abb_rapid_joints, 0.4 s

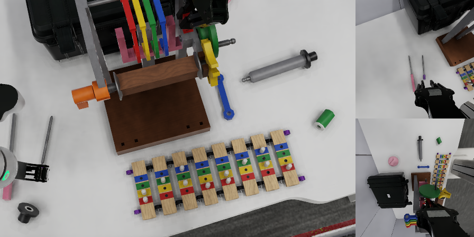R joints 71 99 -91 -43 66 91 117, 431 -35 275, 1 43 -90, -100 0 -1, 10. L joints -36 -86 136 74 124 56 163, 348 251 59, 17 -7 -98, -36 -93 0, 28. Camera 110 69 822, 32 -9 -94, -27 -96 0
T_ROB_R: MoveAbsJ [70.9,99.4,-90.6,-43.0,66.1,90.7,116.6], vmax, fine, tool0;
T_ROB_R: g_MoveTo 10.4;
T_ROB_L: MoveAbsJ [-36.0,-86.3,136.4,73.9,123.7,56.5,162.8], vmax, fine, tool0;
T_ROB_L: g_MoveTo 28.0;

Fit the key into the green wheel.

T_ROB_R: MoveAbsJ [70.4,99.8,-90.8,-42.8,65.9,90.1,116.1], vmax, fine, tool0;
T_ROB_R: g_MoveTo 0.0;
T_ROB_L: g_MoveTo 28.6;
